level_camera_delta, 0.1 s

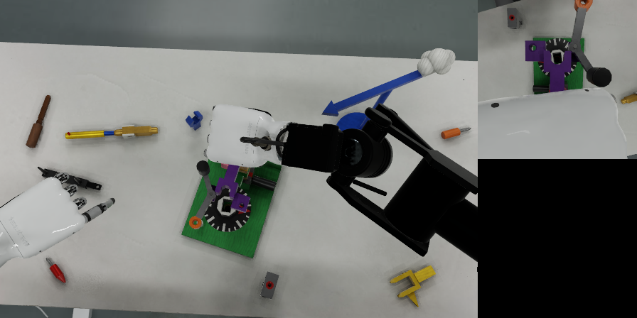R -4 730 226, -5 99 -15, -95 0 30, 22, tips -42 131 183, -42 175 195, -48 131 147, -67 136 137, -87 143 129. L -228 730 135, 28 93 22, 82 -35 44, 91, tips 16 84 192, 13 196 195, 28 130 154, 49 134 148, 71 139 144. Camera 956, 0 96 30, 100 0 0

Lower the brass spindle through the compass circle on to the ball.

R501489502500500500507t500500500i500499500 L500500500500500500459t501515503i502485504m500500500
